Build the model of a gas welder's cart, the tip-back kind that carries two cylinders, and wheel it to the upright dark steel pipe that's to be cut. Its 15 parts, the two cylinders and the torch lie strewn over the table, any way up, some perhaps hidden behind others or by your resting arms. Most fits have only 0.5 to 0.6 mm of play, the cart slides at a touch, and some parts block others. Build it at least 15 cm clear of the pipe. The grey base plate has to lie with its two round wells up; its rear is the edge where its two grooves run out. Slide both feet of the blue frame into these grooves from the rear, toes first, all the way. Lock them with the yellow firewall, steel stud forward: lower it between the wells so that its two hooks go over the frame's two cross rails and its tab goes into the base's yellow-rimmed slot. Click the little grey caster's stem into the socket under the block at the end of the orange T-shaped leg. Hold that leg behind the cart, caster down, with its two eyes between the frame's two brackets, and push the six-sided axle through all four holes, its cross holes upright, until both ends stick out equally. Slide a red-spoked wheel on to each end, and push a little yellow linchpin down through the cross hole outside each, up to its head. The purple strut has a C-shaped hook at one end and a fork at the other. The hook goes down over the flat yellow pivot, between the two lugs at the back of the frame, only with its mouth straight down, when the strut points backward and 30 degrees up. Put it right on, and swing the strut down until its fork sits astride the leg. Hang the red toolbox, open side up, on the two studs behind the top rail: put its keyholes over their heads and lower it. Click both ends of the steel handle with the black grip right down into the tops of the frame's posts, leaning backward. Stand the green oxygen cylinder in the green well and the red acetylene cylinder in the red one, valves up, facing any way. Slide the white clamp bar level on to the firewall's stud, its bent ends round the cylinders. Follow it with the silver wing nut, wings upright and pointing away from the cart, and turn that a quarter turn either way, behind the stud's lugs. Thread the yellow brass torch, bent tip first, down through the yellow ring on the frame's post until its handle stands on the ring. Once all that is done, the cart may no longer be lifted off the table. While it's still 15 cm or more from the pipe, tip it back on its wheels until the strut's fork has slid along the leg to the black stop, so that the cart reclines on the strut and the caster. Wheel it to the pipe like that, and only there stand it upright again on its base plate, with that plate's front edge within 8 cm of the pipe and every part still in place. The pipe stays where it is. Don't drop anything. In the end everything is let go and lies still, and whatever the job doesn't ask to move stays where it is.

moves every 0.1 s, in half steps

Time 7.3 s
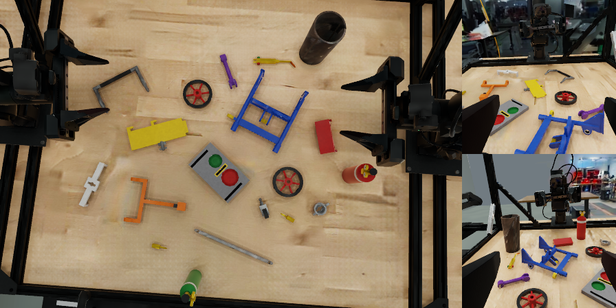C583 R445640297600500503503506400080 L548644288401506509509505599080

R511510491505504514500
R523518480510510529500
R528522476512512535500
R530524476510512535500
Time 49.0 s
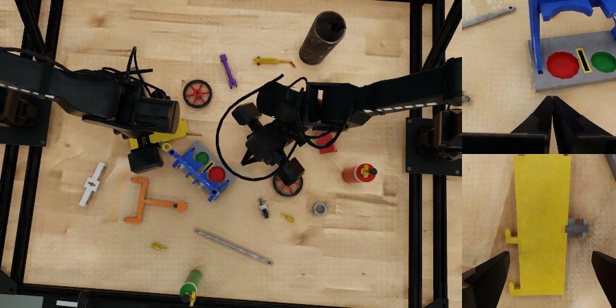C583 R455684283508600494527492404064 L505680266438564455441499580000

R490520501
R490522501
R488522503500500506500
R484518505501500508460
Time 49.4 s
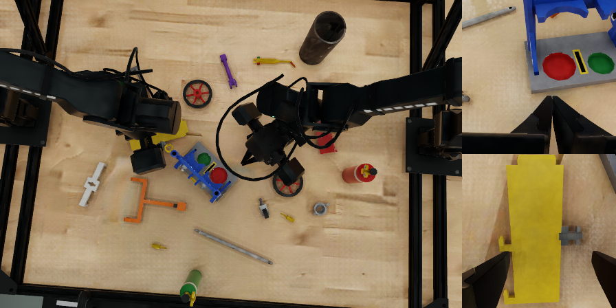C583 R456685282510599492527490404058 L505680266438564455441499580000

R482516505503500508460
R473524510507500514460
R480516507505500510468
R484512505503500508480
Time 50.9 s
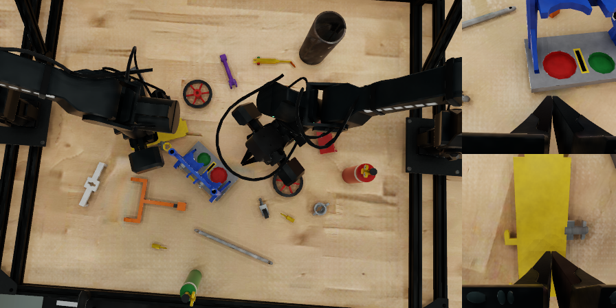C583 R455685283508599494528492404000 L505680266438564455441499580000

R490510503
R488510503
R488510503
R488510503
R486508503503502508500
R482504503503502508500
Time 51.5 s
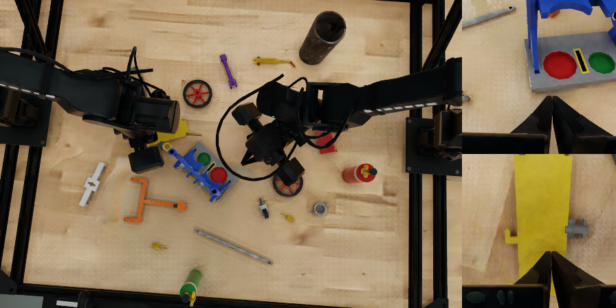C583 R454685283508600494528492404000 L505680266438564455441499580000

R480502503503502510500
R484504501503502508500
R486504501500502506540
R488502501500502504540
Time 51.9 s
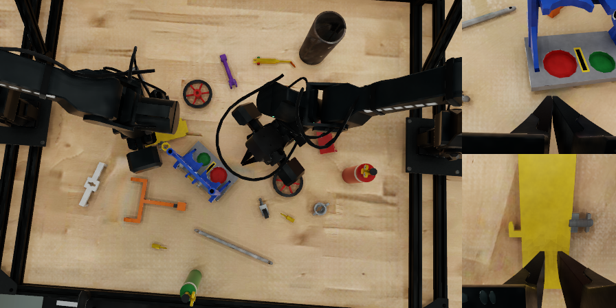C583 R453684283505600495528494404009 L505680266438564455441499580000

R486500501500502506540
R486500501502502506535
R486498501502500504522
R488498501500500504510
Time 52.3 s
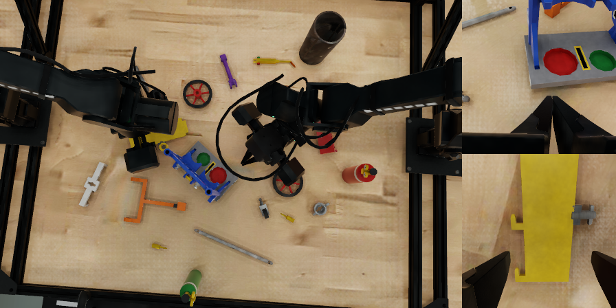C583 R451684283502600496527495404064 L505680266438564455441499580000

R488498501
R492496501500500502512
R490496499500502502511
R490496499500500500507
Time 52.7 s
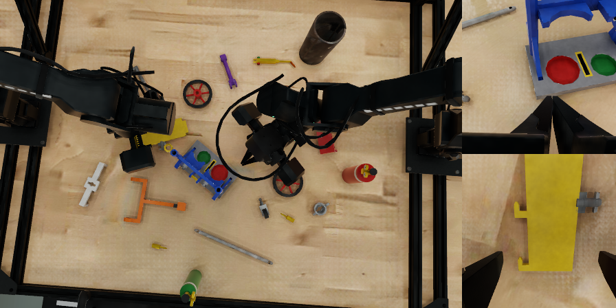C583 R449683283499600496527496404075 L505680266438564455441499580000

R490494499
R492494499
R494494498
R492492499
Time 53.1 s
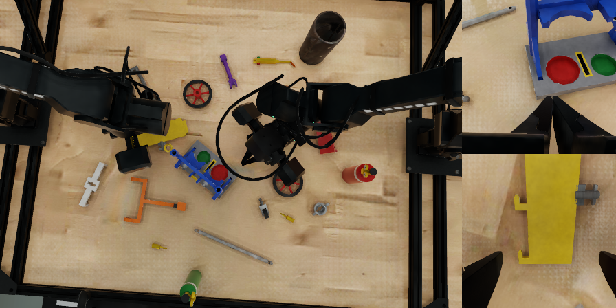C583 R447682283499600496527496404076 L505680266438564455441499580000

R494494498
R496498500
hold
hold
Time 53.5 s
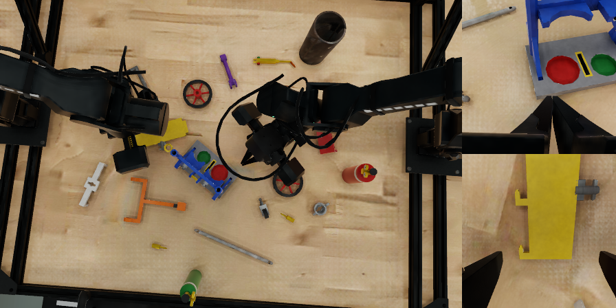C583 R446681283499600496527496404076 L505680266438564455441499580000

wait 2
R502514498
R504524498
R504528498502500498500
R504522500
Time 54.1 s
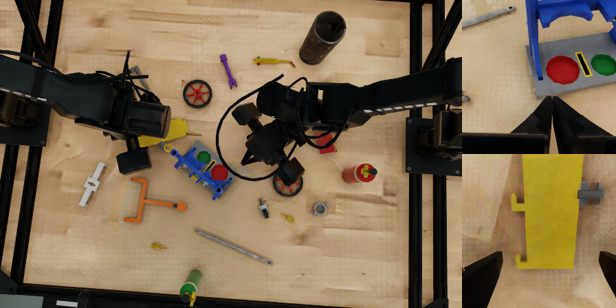C583 R447685282500600496527496404076 L505680266438564455441499580000

R500516500
R500512500
R500512500
R502512498
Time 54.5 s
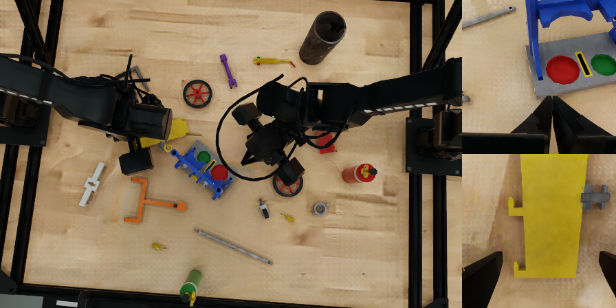C583 R447688282500600496527496404076 L505680266438564455441499580000

R502512498
R500510500
R500510500500500498500
R500508500
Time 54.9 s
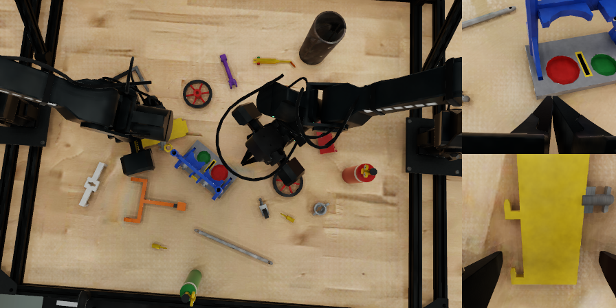C583 R448690282501600496527496404076 L505680266438564455441499580000

R500504500500500500460
R500500500500500500460
R498500500500500500460
R498502500500500500460
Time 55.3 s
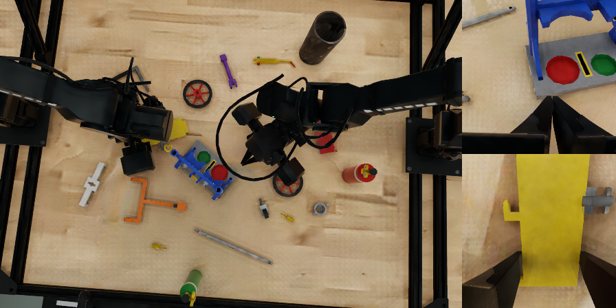C583 R448690282501600496527496404044 L505680266438564455441499580000

R500502500500500500460
R500500500500500502460
hold
hold
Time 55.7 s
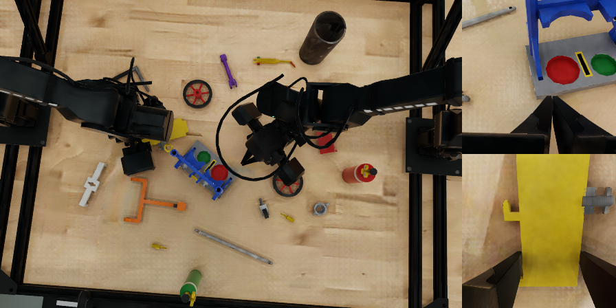C583 R448690282501600496527496404044 L505680266438564455441499580000

hold
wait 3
R494484502498498500490 L491482513504514502540
R490466505496498500490 L482464523508526503540
R487464513484488499490 L474452530510534505540
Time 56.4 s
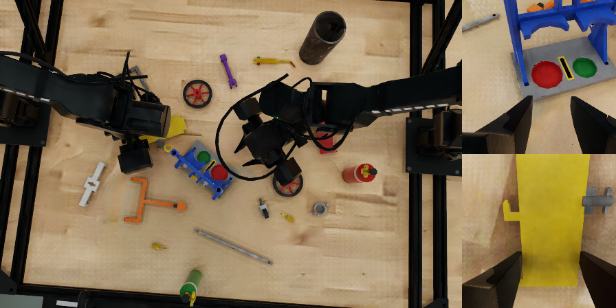C583 R446686283501600494529494405044 L503675269433565465450495586035

R481472521476478500490 L474452532513536507540
R492476527474472500490 L476450532513538507530
R504474524474472498490 L476450532513538507516
R514470527476470498490 L476450534511538509500
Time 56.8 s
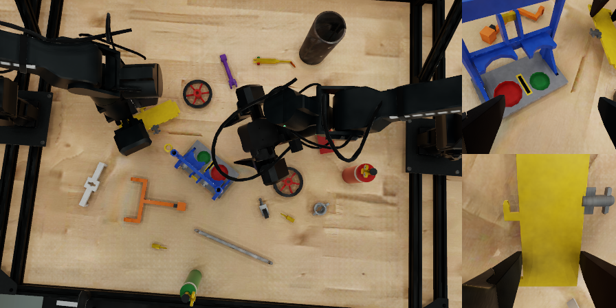C583 R445682287503598479545480413044 L498667275424564487471486595071

R520468527476470498490 L478450536511538509500
R524466526476468498490 L478450534511538509500
R526464528478468497490 L480448533513538509500
R526462528478468499490 L482450533513538509500
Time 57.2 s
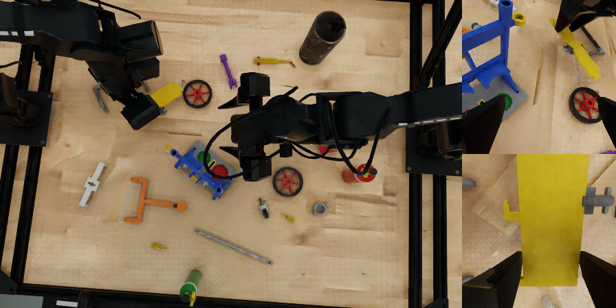C583 R450674294512592464564465432044 L493656282420558516501475597071

R528462528476470500490 L480450533511538509500
R528462528476470500490 L480450535511538509500
R526460530476470500490 L482452533511538509500
R526458528476470500490 L484452533511538509500
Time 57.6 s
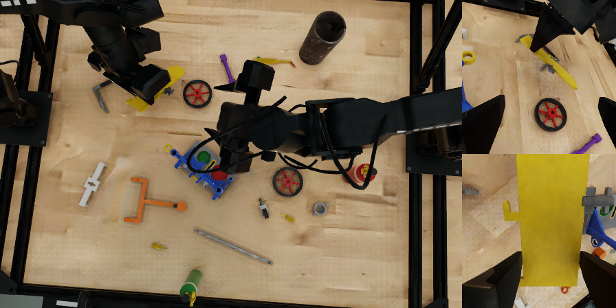C583 R455668299520587454575456450044 L490647288423552538524468592071

R526458528474470500490 L484454533511538507500
R526458528474470500490 L484454533511538507500
R526456528474470500490 L484452531511538509500
R526456526474472500490 L484454529513538509500
